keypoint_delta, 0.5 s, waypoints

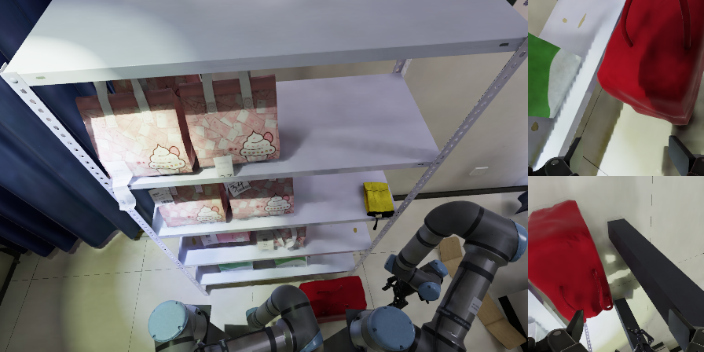R 526 1530 289, -55 80 -24, -8 -33 -94, 88. L 81 1681 256, 23 77 59, 44 46 -77, 88. Camera 2126, -3 83 55, 100 4 0

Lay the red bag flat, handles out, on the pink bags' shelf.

R509542499500500501499500502 L500520496506495502506495502
